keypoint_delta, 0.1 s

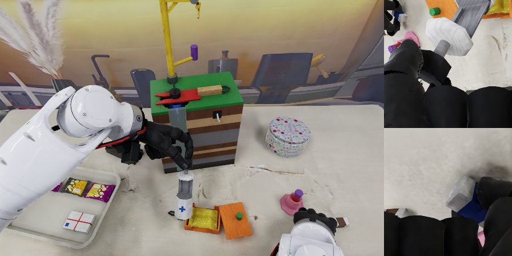R 276 662 228, -4 100 6, -80 0 -60, 17, tips -27 -130 205, -16 -146 200, -30 -119 117, -5 -123 123, 0 -119 94. L -31 462 328, 74 48 -48, 12 60 79, 23, tips -3 122 219, 1 151 207, -11 112 130, -3 124 111, 16 121 105. Camera 673, -3 72 69, 100 4 0

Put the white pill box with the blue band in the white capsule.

R500500500486500490514500510m500500500l500500500 L500500500497486481503514518t500500500i500501500
